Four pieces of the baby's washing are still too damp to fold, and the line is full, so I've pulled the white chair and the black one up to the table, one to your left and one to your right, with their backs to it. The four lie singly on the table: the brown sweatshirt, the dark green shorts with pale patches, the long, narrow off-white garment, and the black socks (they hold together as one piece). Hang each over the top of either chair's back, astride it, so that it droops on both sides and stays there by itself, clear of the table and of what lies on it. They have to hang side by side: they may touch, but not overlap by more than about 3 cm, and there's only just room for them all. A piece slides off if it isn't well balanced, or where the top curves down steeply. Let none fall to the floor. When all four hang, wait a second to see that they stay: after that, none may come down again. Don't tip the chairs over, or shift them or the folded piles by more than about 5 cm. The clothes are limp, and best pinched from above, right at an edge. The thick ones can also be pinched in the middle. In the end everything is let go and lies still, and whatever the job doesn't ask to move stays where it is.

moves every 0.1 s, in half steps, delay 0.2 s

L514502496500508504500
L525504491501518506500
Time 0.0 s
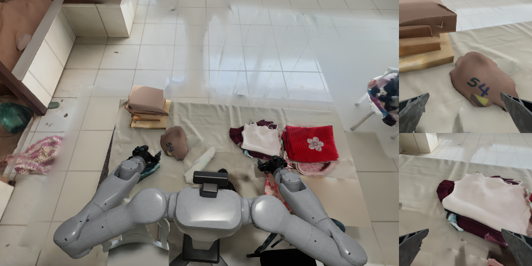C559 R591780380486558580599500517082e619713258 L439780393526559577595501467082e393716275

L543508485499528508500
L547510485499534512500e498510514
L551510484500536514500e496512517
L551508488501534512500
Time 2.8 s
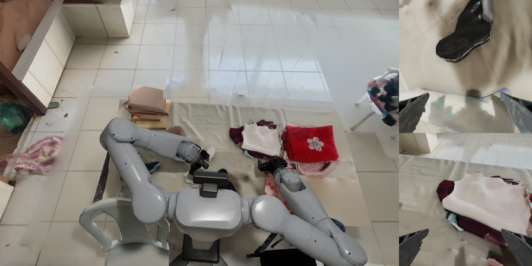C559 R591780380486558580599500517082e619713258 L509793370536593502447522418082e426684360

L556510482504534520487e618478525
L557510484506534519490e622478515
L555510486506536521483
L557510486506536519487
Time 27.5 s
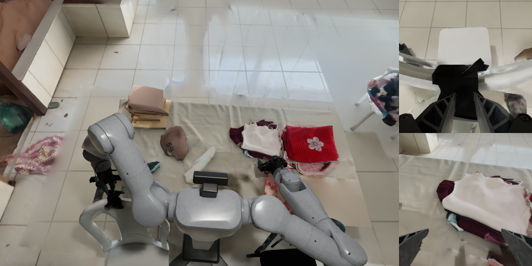C559 R591780380486558580599500517082e619713258 L396774329508586450400506494020e431653342

L498502500
Le507502507
hold
hold
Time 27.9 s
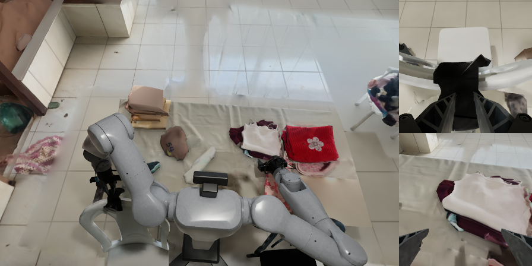C559 R591780380486558580599500517082e619713258 L396775330508586450400506494020e431653343

hold
hold
hold
hold
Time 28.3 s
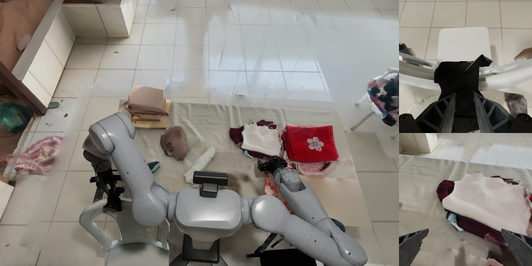C559 R591780380486558580599500517082e619713258 L396775330508586450400506494020e432654344

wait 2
L498502502
L498502504
L500502504500500500514
L502502502500500500507
L502502500500500500505
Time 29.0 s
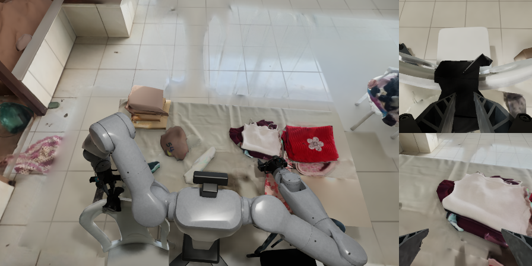C559 R591780380486558580599500517082e619713258 L395775330508586450400506494021e432654344

hold
hold
hold
hold
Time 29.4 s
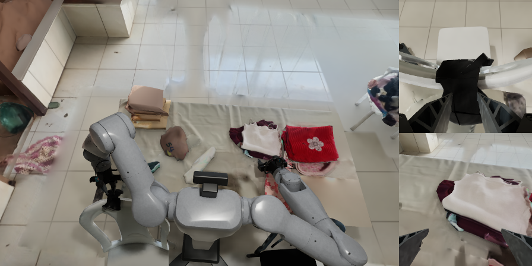C559 R591780380486558580599500517082e619713258 L395775330508586450400506494028e432654344

hold
hold
hold
hold
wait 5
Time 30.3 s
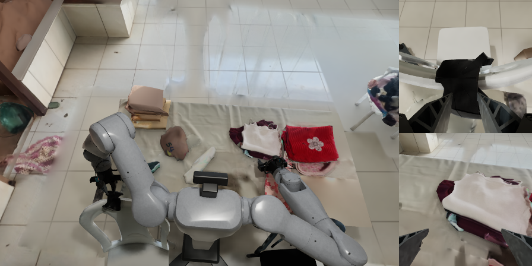C559 R591780380486558580599500517082e619713258 L395775330508586450400506494028e432654344

hold
L500500500500500500509
L500500500500500500509
L500500500500500500506
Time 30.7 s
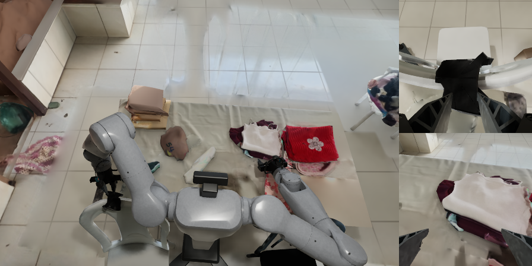C559 R591780380486558580599500517082e619713258 L395775330508586450400506494031e432654344

hold
hold
hold
hold
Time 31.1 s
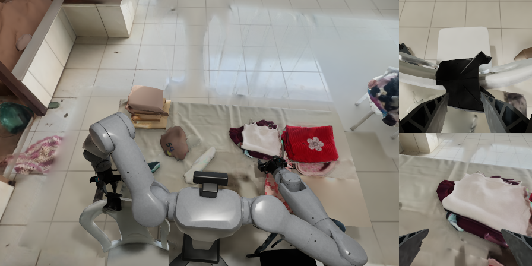C559 R591780380486558580599500517082e619713258 L395775330508586450400506494036e432654344

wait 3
L500494500
L500490500
L500486502
L498486500
L498486500
L500484500
L500490500
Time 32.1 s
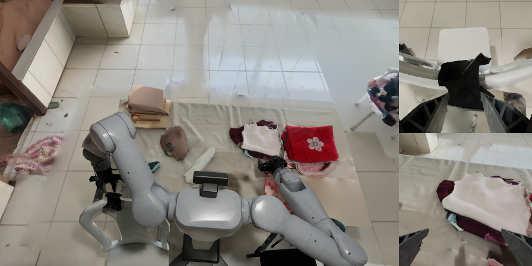C559 R591780380486558580599500517082e619713258 L396773330508586450400506494036e433653343

L498496500
hold
hold
hold
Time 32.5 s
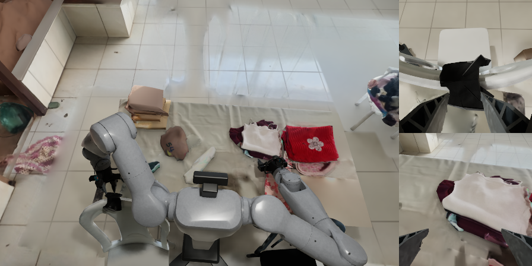C559 R591780380486558580599500517082e619713258 L396772330508586450400506494036e434652342

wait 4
L498484500
L500470500
L500458502
L500452500
L501452512510496499500
L507454523518490498500
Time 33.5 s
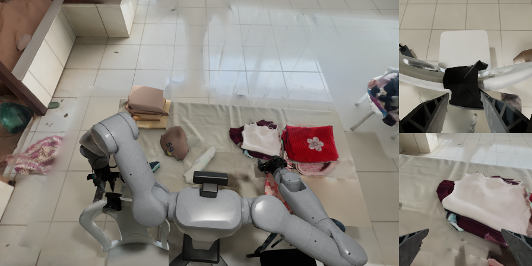C559 R591780380486558580599500517082e619713258 L396765330508586450400506495036e436649340

L510478533528484497500e510476465
L511502541534482496500
L510514537532480494500
L510518539532478494500
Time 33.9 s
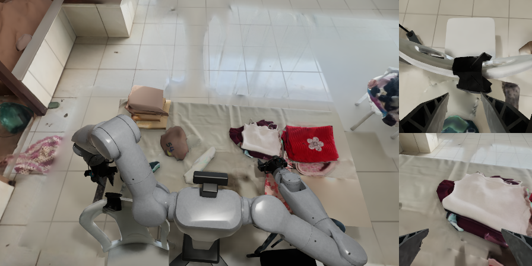C559 R591780380486558580599500517082e619713258 L397759337514594467401510486036e438643333

L510520539532476494500
L510520537530476495500
L508520535528474497500
L506520536528472497500
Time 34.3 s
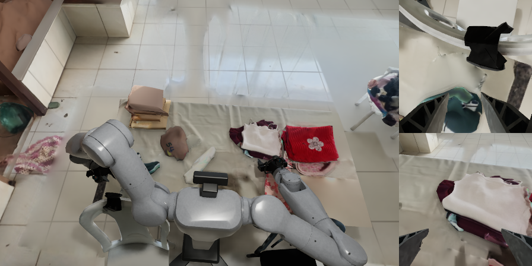C559 R591780380486558580599500517082e619713258 L399762345520597489405517475036e435642328

L506518536526470497500
L504518534522470498500
L504518532520470498500
L503520530520468498500
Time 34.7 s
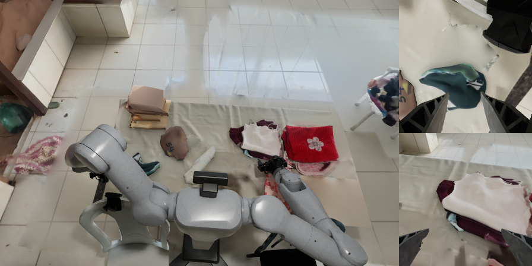C559 R591780380486558580599500517082e619713258 L399766353521597513412524460036e431642323

L503520528516466496500
L503520526514464496500
L501518524512464497500
L502518522511464495500
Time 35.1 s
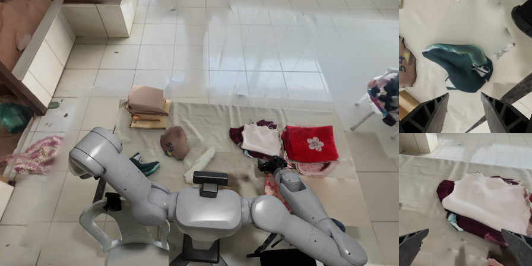C559 R591780380486558580599500517082e619713258 L399769360516594531424532444036e428643322

L500518522509464493500
L502520520505464493500
L502520520503464494500
L506520517503464492500
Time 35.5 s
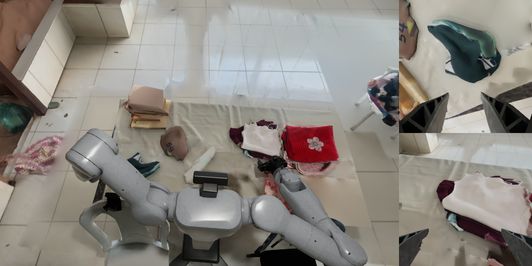C559 R591780380486558580599500517082e619713258 L397773366508590543445540426036e425644322

L506520513501464490500
L507520511499464488500
L507520511496464486500
L509520511494466487500
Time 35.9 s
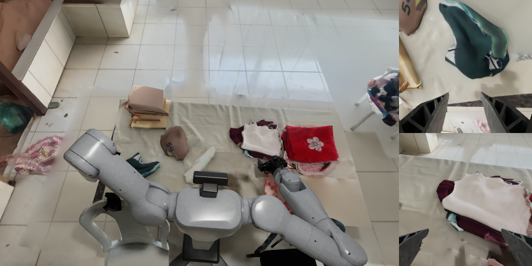C559 R591780380486558580599500517082e619713258 L397776369501589545467543416036e423646322

L509520511494466485500
L507518509494466485500
L509518509492468483500
L511518509490470483500
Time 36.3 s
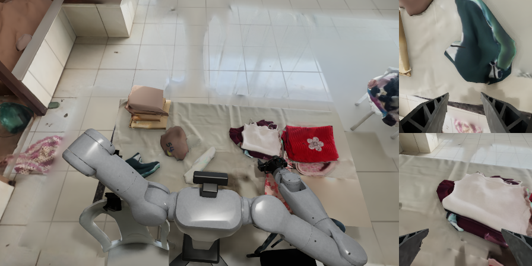C559 R591780380486558580599500517082e619713258 L398779371499591542495542410036e421648324

L513518511490470481500
L515518508490470479500
L517516508489470477500
L517516508489472477500
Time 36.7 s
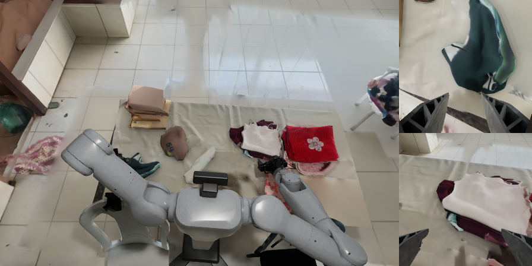C559 R591780380486558580599500517082e619713258 L399783372501593536522535409036e418650325

L519516510489474477500
L521516508489474475500
L521518508487474475506
L519520508487474475506
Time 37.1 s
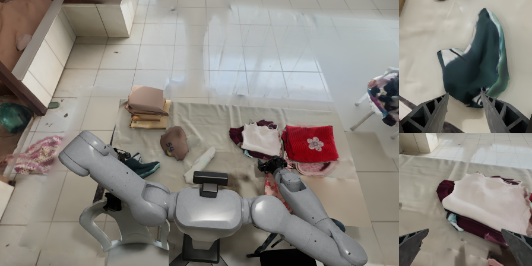C559 R591780380486558580599500517082e619713258 L403785373510595529545522414036e414654326

L519536508489476475505
L517552506489476477500
L512560501492486485500
L508554501497496494500
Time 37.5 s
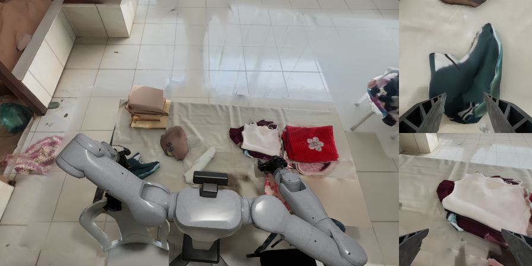C559 R591780380486558580599500517082e619713258 L406791375521595524563506423043e409660327

L504544500498498498500
L504528500
L502524500
L502522500
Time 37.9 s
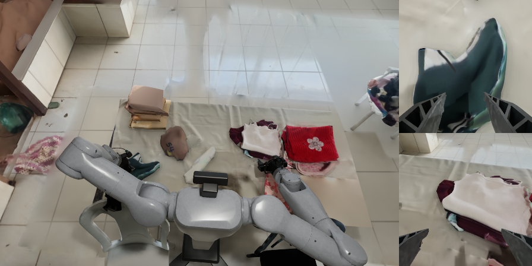C559 R591780380486558580599500517082e619713258 L407800375524594523567501426043e403669329

L502520500
L502516500
L502514502
L502514500
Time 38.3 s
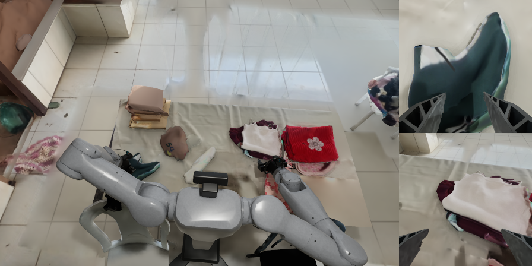C559 R591780380486558580599500517082e619713258 L407804375524594523567501426043e402672329

L502512500
L502512500
L502510502
L502506502
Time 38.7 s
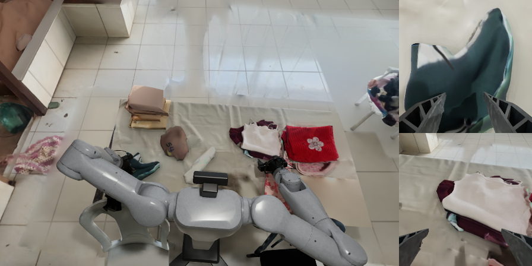C559 R591780380486558580599500517082e619713258 L407807375524594523567501426043e401674330

hold
hold
hold
hold
